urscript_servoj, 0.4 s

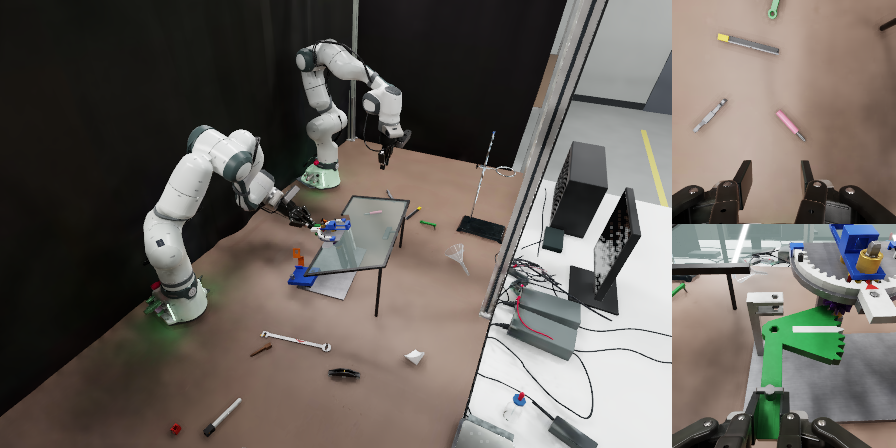R joints 53 35 39 -122 -93 102 145, 206 29 112, 86 11 -49, 12 -99 -1, 19. L joints -13 -23 -7 -143 -2 117 -20, 382 400 285, -4 2 -100, 3 -100 -2, 44. Camera 954 -1103 1122, -39 70 -60, 88 48 0
servoj([0.9323, 0.6023, 0.6745, -2.1314, -1.6301, 1.7776, 2.5278]) # right
rq_move(201) # right
servoj([-0.2255, -0.4096, -0.1212, -2.4924, -0.0372, 2.0409, -0.3461]) # left
rq_move(127) # left

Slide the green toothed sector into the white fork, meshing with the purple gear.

servoj([0.9125, 0.6216, 0.6485, -2.1151, -1.6877, 1.8236, 2.5130]) # right
rq_move(255) # right
rq_move(128) # left
